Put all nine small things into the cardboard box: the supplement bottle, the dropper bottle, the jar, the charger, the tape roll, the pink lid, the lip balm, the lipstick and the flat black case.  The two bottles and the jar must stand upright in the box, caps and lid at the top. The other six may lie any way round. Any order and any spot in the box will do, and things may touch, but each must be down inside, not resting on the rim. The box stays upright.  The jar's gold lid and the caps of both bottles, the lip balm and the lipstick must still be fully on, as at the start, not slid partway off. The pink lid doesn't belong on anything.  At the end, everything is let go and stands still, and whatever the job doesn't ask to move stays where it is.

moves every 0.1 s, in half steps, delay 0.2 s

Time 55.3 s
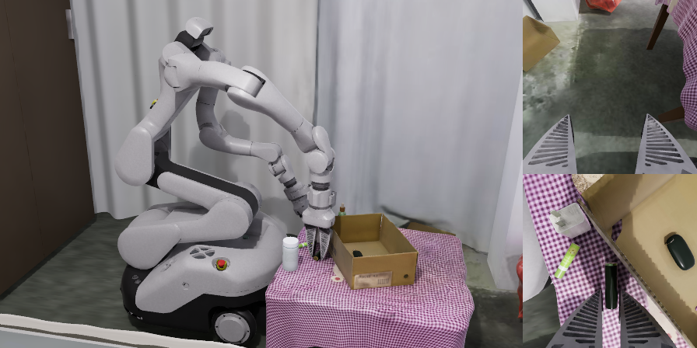C521 R555727641500600501587500451025e493590623 L570767765549586489476502403119e457663803 E500536

R499500496500500500490
R500488498500500500494
R498476500500500500494
R500478498500500500494
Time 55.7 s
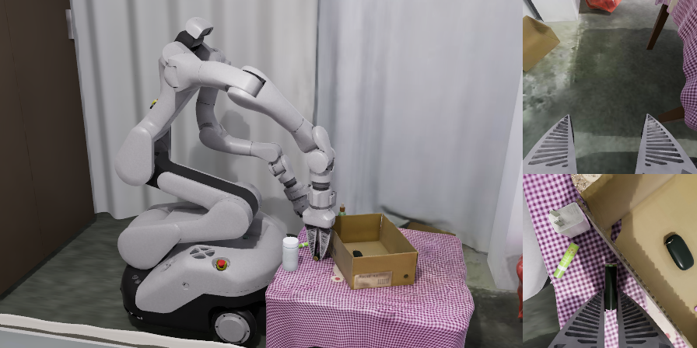C521 R555726641500600500587500451019e493590623 L570767765549586489476502403119e457663803 E500536

R497490497500500500504
R497498497
R497500497
hold
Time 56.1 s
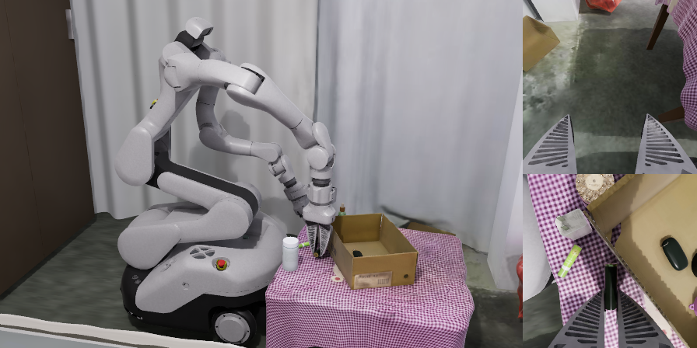C521 R555724641500600501588500452019e492588622 L570767765549586489476502403119e457663803 E500536

hold
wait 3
R500478492e494488493
R501428471497502495500e472456476
R500370455493502489500e441426456
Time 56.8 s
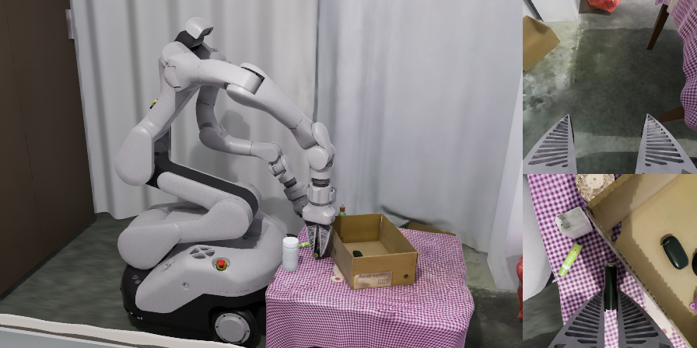C521 R555723641500600501588500452019e491586621 L570767765549586489476502403119e457663803 E500536

R500330457494500483500e414414448
R498324474497500478500e398422452
R500346492499500478500e405444464
R502396501500498484500e435468478
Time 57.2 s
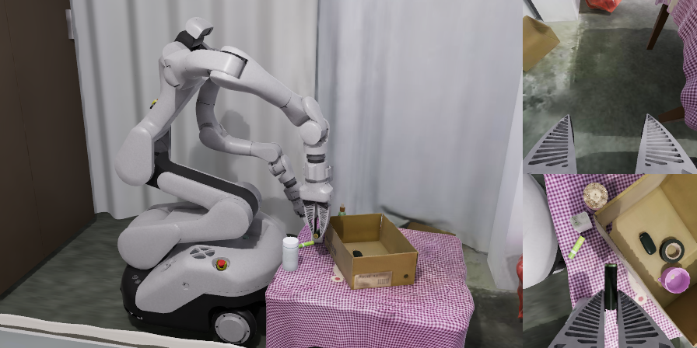C521 R554698634508600497588492453019e480575614 L570767765549586489476502403119e457663803 E500536

R500452502501500494500e471488490
R500486500
hold
hold
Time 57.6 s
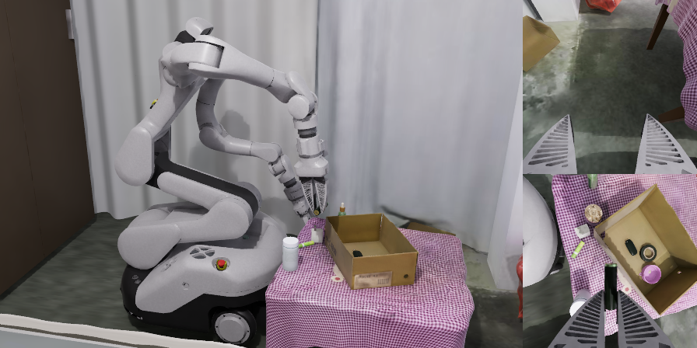C521 R554682633516599497587484453019e469569610 L570767765549586489476502403119e457663803 E500536

hold
R503500497e500502500
R512506489e509502502
R524514480498502500500e520504508
R537520475496502501500e536506512
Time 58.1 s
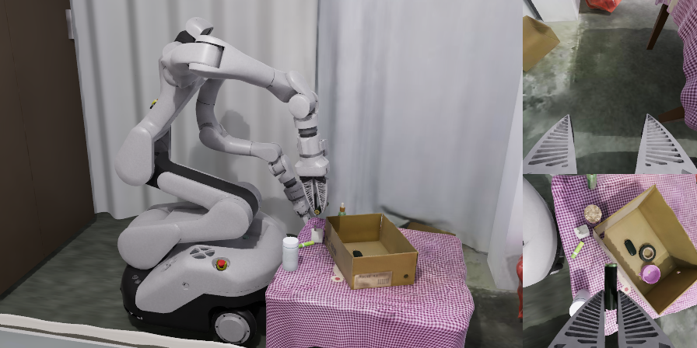C521 R554681633516599496587484453019e470569610 L570767765549586489476502403119e457663803 E500536

R549526472494502501500e547510518
R559532472494502501500e557516524
R566538476494502501500e563524531
R574544483e568532536
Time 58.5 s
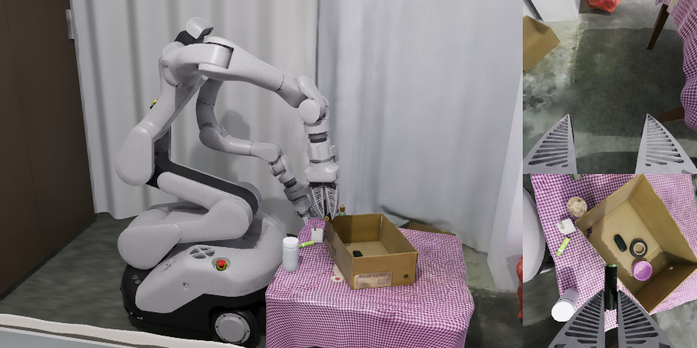C521 R563685627516598493585482451019e477571613 L570767765549586489476502403119e457663803 E500536

R576552493496498501500e569540541
R579556504e569550548
R579562521498496499500e566558554
R573566532e561564558
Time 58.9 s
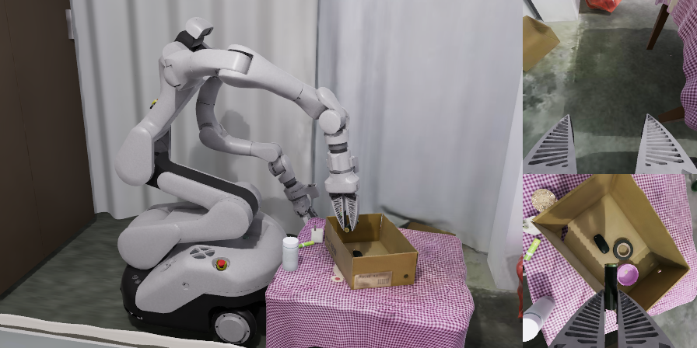C521 R576691622516598489585481451019e488576619 L570767765549586489476502403119e457663803 E500536

R568568546501496498500e556568563
R560570556504494499500e546570563
R550570564506494499500e538572565
R541568569506496499500e529568561
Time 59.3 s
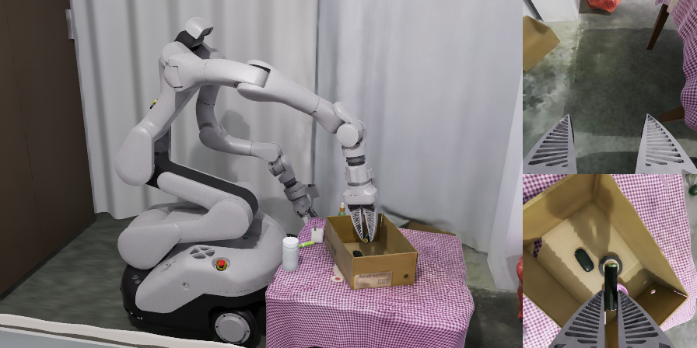C521 R592703626518598488585478452019e500587630 L570767765549586489476502403119e457663803 E500536

R530562565506496499500e520564559
R522554567508496498500e514556552
R512546553506498501500e508546543
R508534541e506534536
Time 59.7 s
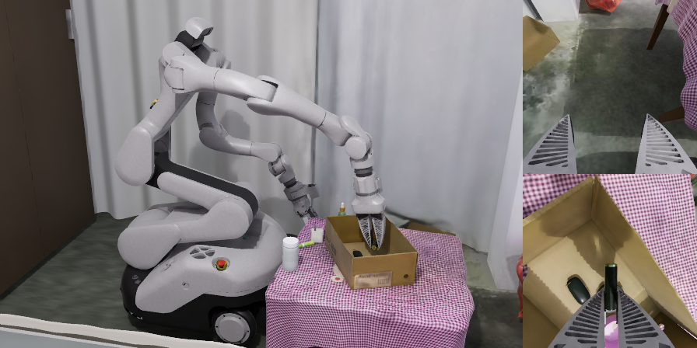C521 R602714638520598492586479453019e506601642 L570767765549586489476502403119e457663803 E500536

R503522532504498499500e503520520
R498512519e499508502
R499504504
hold
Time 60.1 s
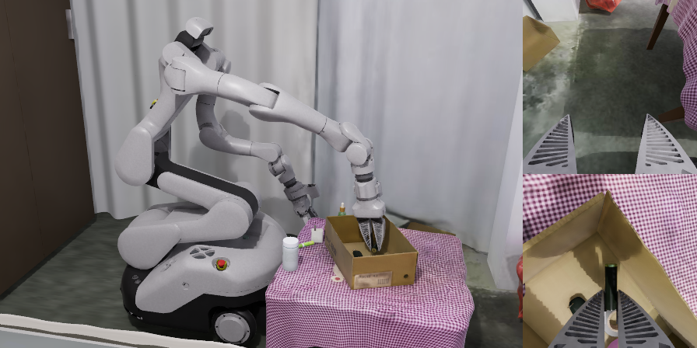C521 R604721645520598495586480453019e508607649 L570767765549586489476502403119e457663803 E500536

R501502504
hold
hold
hold
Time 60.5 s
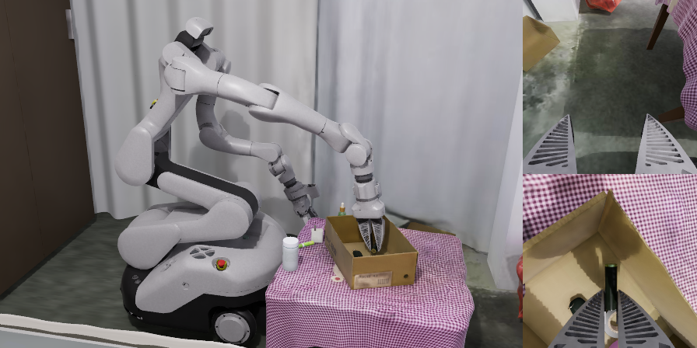C521 R604722646520598496586480453019e508608649 L570767765549586489476502403119e457663803 E500536

hold
R500504502
R501508504
R502512501
R500512502
R499512502
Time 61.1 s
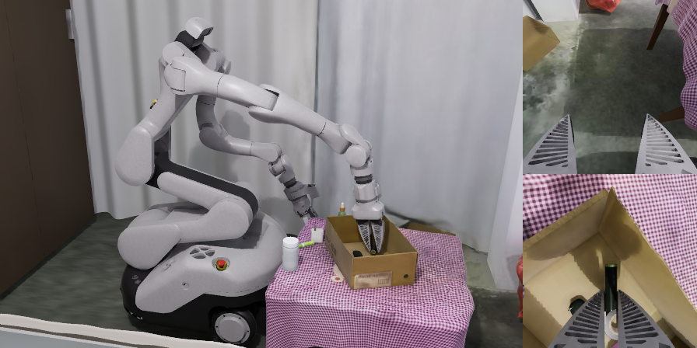C521 R604723646521598496586480454019e507609649 L570767765549586489476502403119e457663803 E500536

R500508502
R499504502500500502515
R499502502500500502515
R500500502500500500511
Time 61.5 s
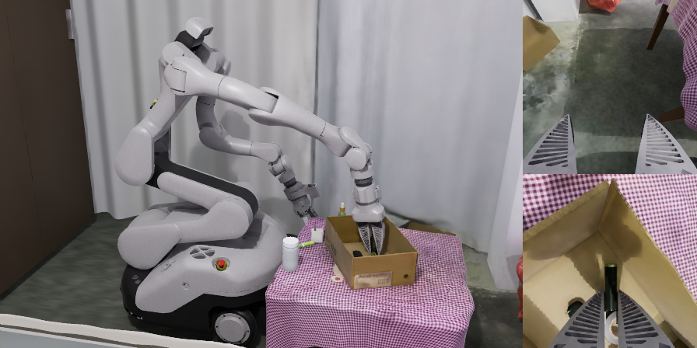C521 R604725646521598496586480454021e507611651 L570767765549586489476502403119e457663803 E500536

hold
R500496500
R501492498
R501482498
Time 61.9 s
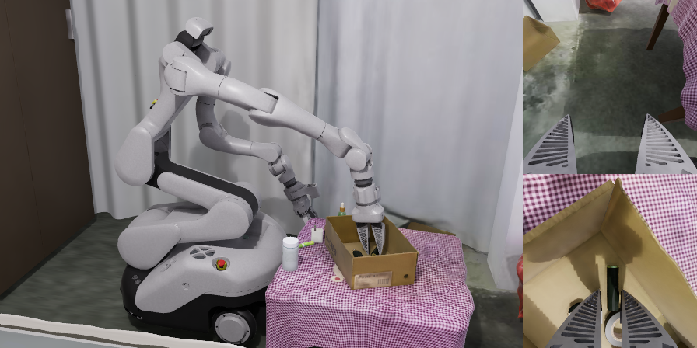C521 R603725646520598496587480454032e507612652 L570767765549586489476502403119e457663803 E500536

R500474500
R501468498
R500466498
R500466498
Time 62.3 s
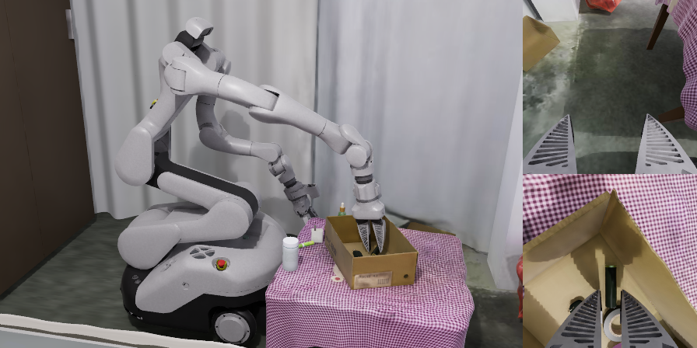C521 R604722646520598496587480454032e508608650 L570767765549586489476502403119e457663803 E500536

R500468498
R499470496
R497470497
R495478497
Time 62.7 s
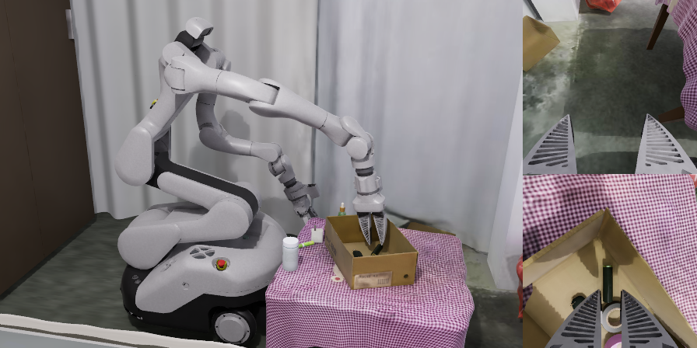C521 R604716647521598496587480454032e508604647 L570767765549586489476502403119e457663803 E500536

R495490497
R495500497
R495502497
R496502499
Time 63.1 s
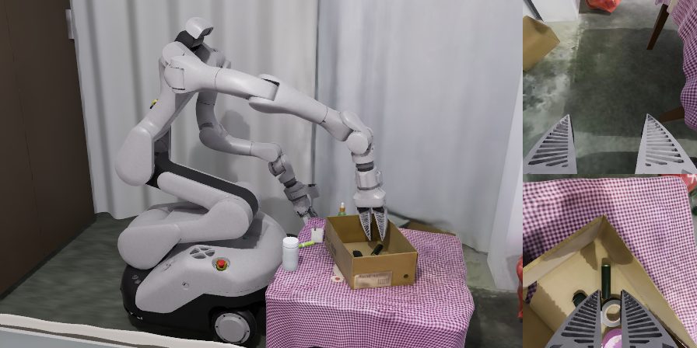C521 R604712647521598496587480454032e508600645 L570767765549586489476502403119e457663803 E500536

hold
hold
hold
hold
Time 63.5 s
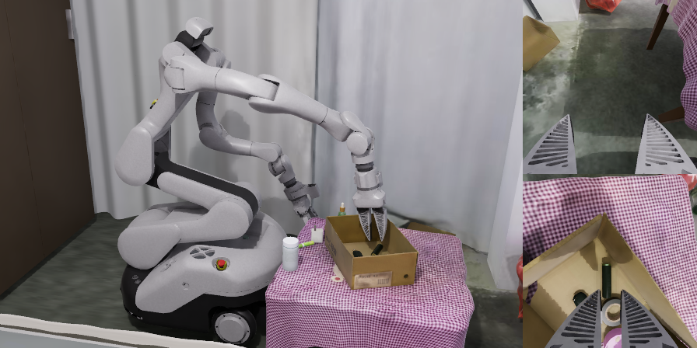C521 R604712646520598496586480454032e508600644 L570767765549586489476502403119e457663803 E500536

R501494496500496500500e499496496
R507480488495488497500e497482486
R513462478488476494500e494464475
R517444469484464493500e490448467
R511430467480456494500e484432459
R496424466479448497500e475420453
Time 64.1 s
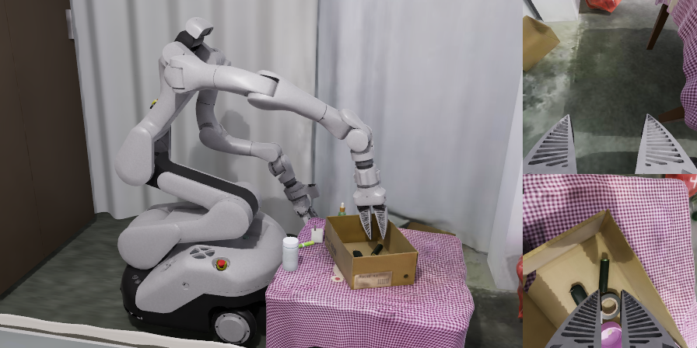C521 R604710644522597494589478461032e507597642 L570767765549586489476502403119e457663803 E500536

R477424471480444501500e465412449
R451430476482442504500e455410447
R425438487485440508500e445410447
R401448498488440511500e435414451
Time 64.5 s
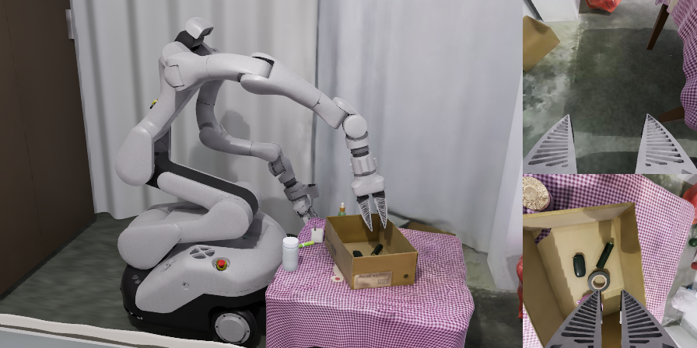C521 R600696636526596487597474503032e501580631 L570767765549586489476502403119e457663803 E500536

R383458511491442514500e430422457
R370468522495444515500e427432461
R362474532500448516500e424442466
R366478541501454514500e428454472
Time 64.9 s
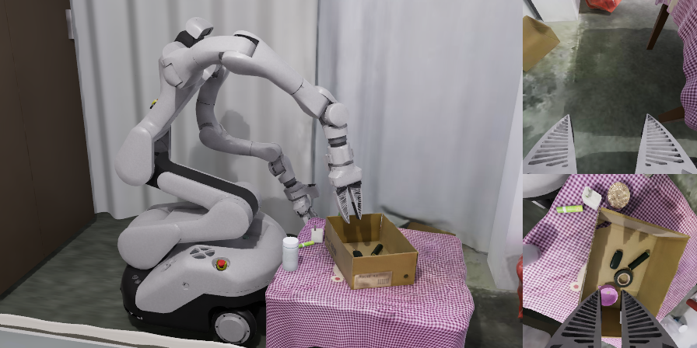C521 R577689635521597489589486544032e488564622 L570767765549586489476502403119e457663803 E500536

R377482545503458514500e435464476
R395486543505464511500e446474482
R419488533504474507500e458482487
R454490521503484503500e473490492
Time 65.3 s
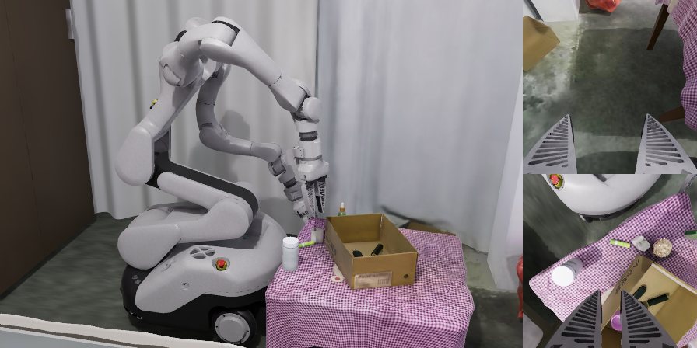C521 R550687642512599496572494569032e475555616 L570767765549586489476502403119e457663803 E500536

R485494508500492500500e489496498
hold
hold
R503500495
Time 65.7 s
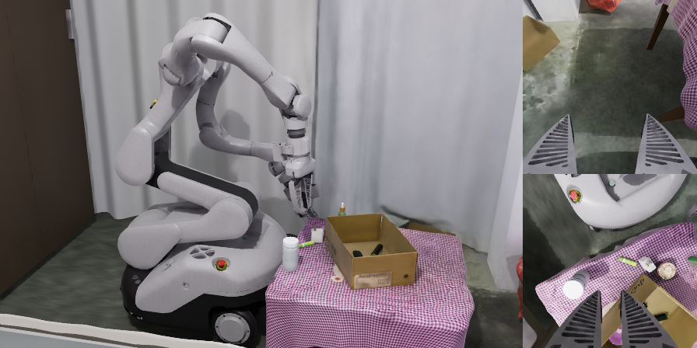C521 R541686646510599498566495575032e470553614 L570767765549586489476502403119e457663803 E500536

R503500495
R501500498
hold
hold
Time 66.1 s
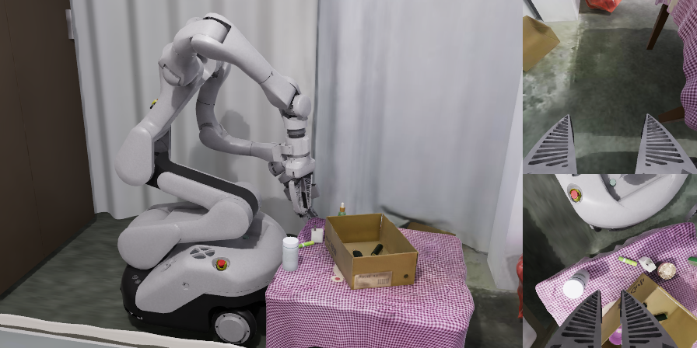C521 R541686646510599498565495576032e470553614 L570767765549586489476502403119e457663803 E500536

R506502499500496500500e505500503
R520508497497486497500e516498507
R535516500494474493500e530498514
R547524508492462492500e544500521
R551534517490452494500e556502528
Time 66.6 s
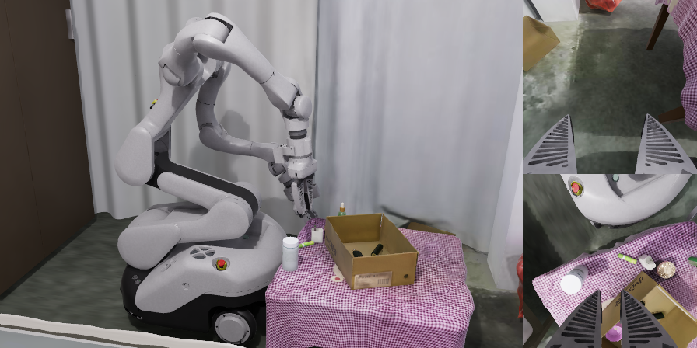C521 R543686645512599497562495578032e471553615 L570767765549586489476502403119e457663803 E500536

R543544527491442496500e563506535
R529554538492434500500e567512540
R511562549493432506500e570518545
R492566553495432514500e571524549
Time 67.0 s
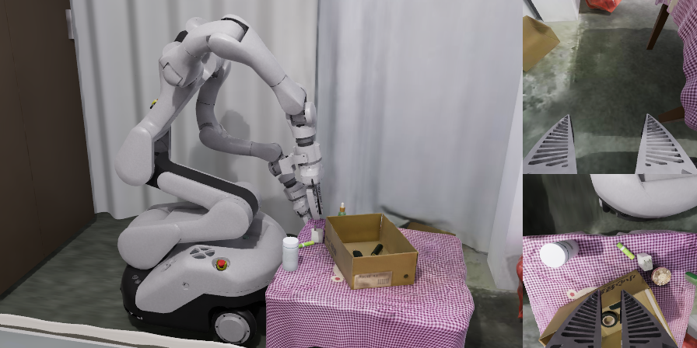C521 R555694648520598497527497596032e483554621 L570767765549586489476502403119e457663803 E500536

R473568551494434518500e568530552
R461566544494440520500e561532549
R455560537494446520500e552532547
R459548526494456518500e543530541
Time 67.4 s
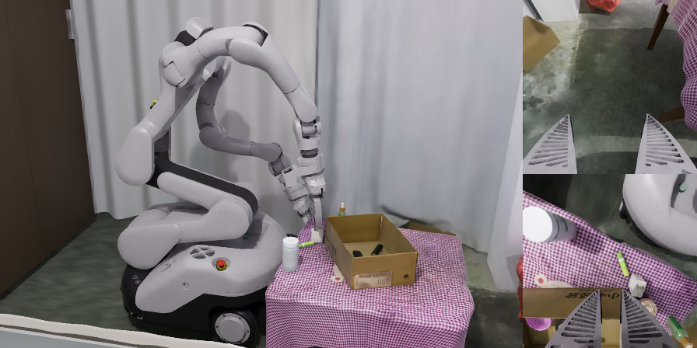C521 R555704657514599501484501599032e495557629 L570767765549586489476502403119e457663803 E500536

R465536518495468515500e530524532
R476522512498482511500e519516520
R489510507499492504500e508508508
R497502503
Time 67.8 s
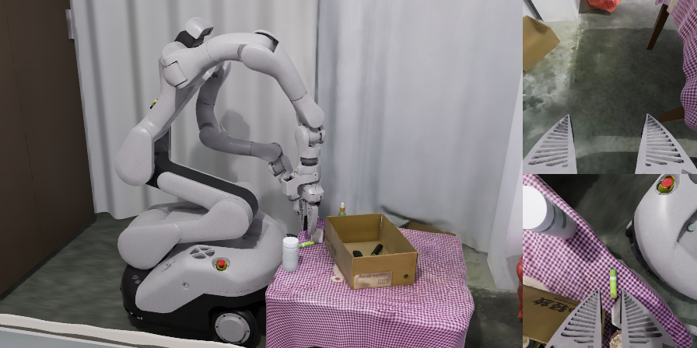C521 R548714662502600501454501589032e503563637 L570767765549586489476502403119e457663803 E500536

hold
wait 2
R498512500
R498524500
R500530500
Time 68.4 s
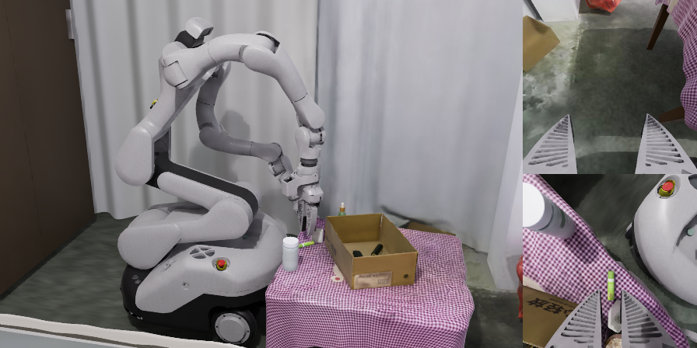C521 R546715663500600500451500587032e504564638 L570767765549586489476502403119e457663803 E500536

R502530501e500536490
R502530501e499538486
R495528497
R497526497
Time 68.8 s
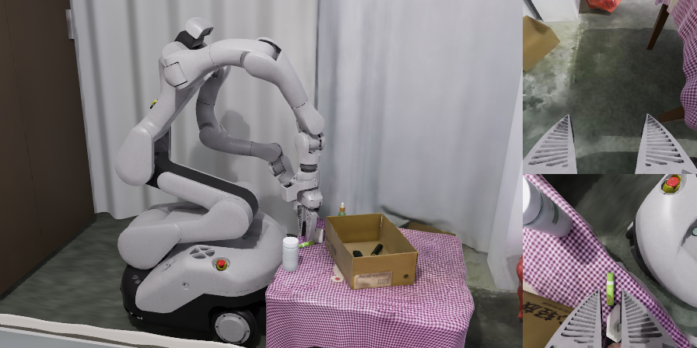C521 R546721663500600500450500587032e505569638 L570767765549586489476502403119e457663803 E500536

R502522500
R504518501
R507512503
R506508501e496518493
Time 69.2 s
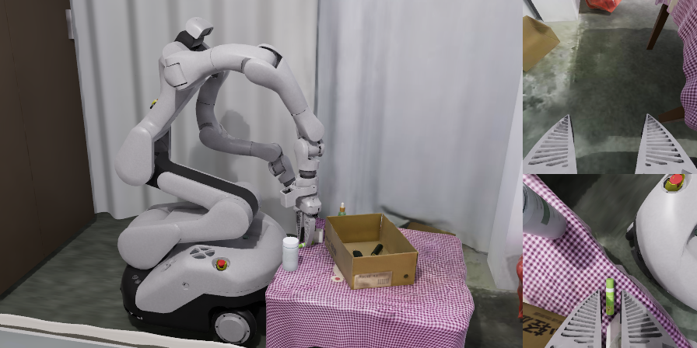C521 R545726663499600500451500587032e505574637 L570767765549586489476502403119e457663803 E500536

R506504501e496516491
R497504497
R500502498500502500494
R502500500500502500494
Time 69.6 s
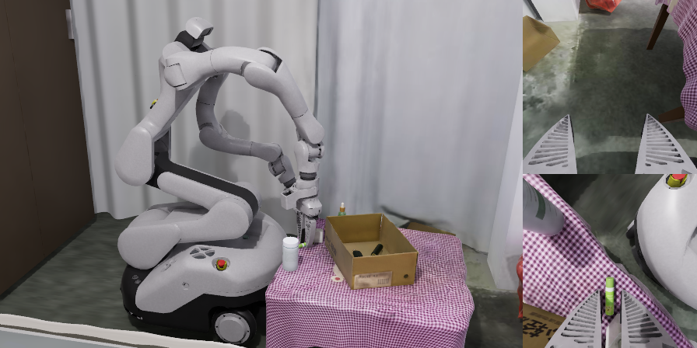C521 R546727663500600500450500587032e505576636 L570767765549586489476502403119e457663803 E500536

R502500500500500500488
R502498500500500500488
R500500500500500500488
R500500500500500500491
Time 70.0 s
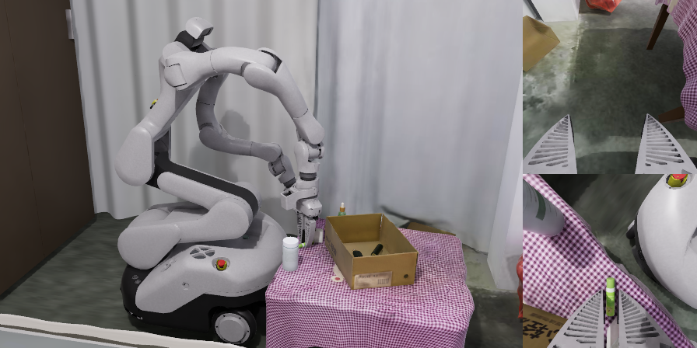C521 R546727663500600500451500587022e505576636 L570767765549586489476502403119e457663803 E500536

R500488500500500500492
R500476500500500500493
R500468502500500500495
R500466502500502500495
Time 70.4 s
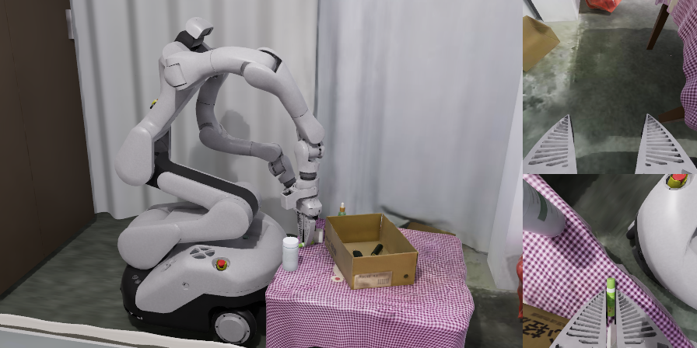C521 R546727663500600500451500587013e505576636 L570767765549586489476502403119e457663803 E500536

R500466502500502500504
R500466502e489482490
R499466502e489482490
R498476499
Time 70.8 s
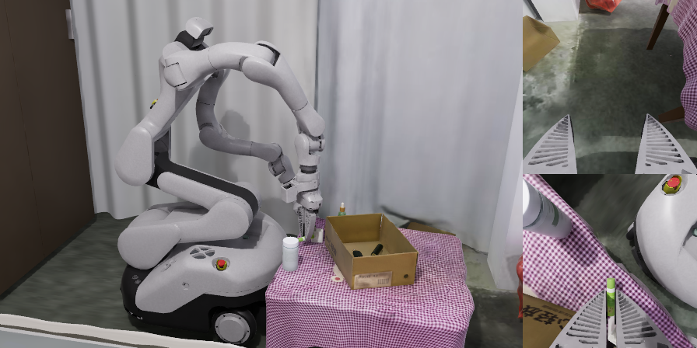C521 R546720663500600500451500587013e504571635 L570767765549586489476502403119e457663803 E500536

R500476500
R498470500
R499466502
R499466504
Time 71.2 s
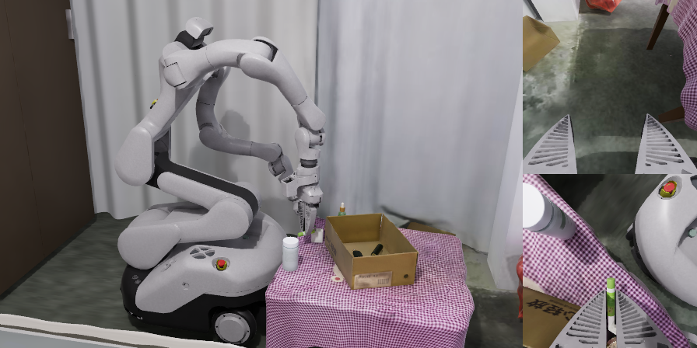C521 R546715662500600499450501587013e502568634 L570767765549586489476502403119e457663803 E500536

R497468505
R497468505
R497466507
R497474507
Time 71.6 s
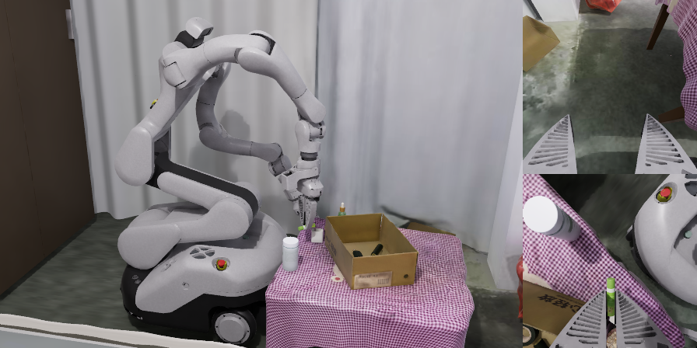C521 R546710662500600499451501587013e501565634 L570767765549586489476502403119e457663803 E500536

R497474505
R495470505
R497466505
R497466505
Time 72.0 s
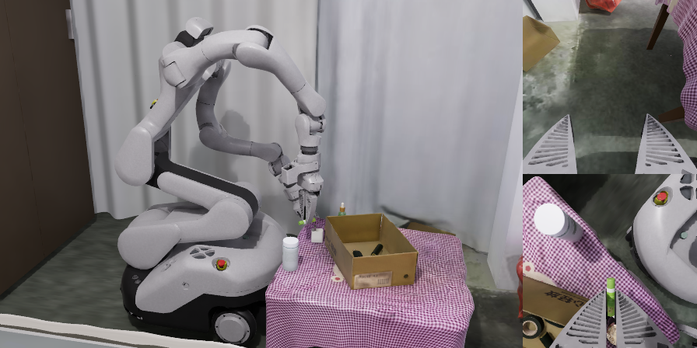C521 R546705662500600499451501587013e500561633 L570767765549586489476502403119e457663803 E500536

R497468505
R497468507
R497466507
R497474505
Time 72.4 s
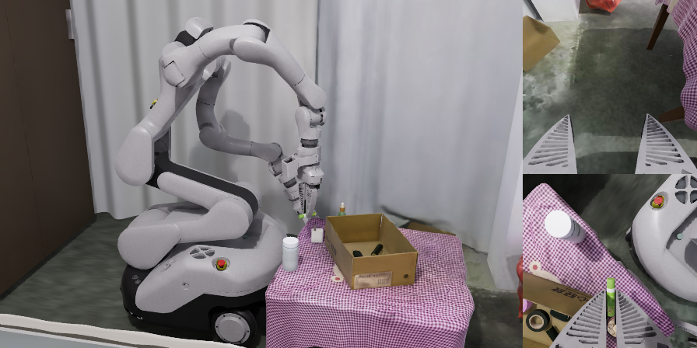C521 R546698662500600499451501587013e498557633 L570767765549586489476502403119e457663803 E500536

R497486505
R496496507
R494498508
R495498505
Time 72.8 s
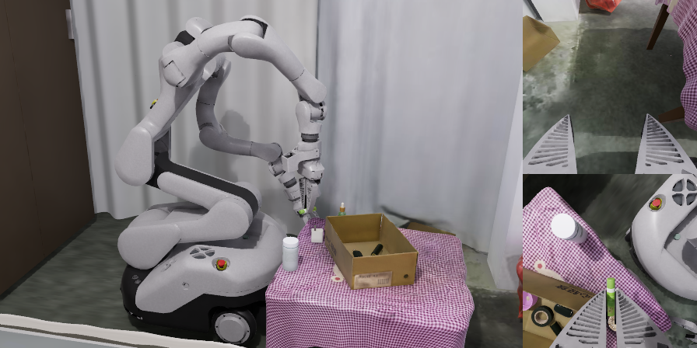C521 R547694662501600499451501587013e497554633 L570767765549586489476502403119e457663803 E500536

R499498502
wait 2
R509500496e500502500
R534500478501506498500e504508501
R569500451499510494500e509518504
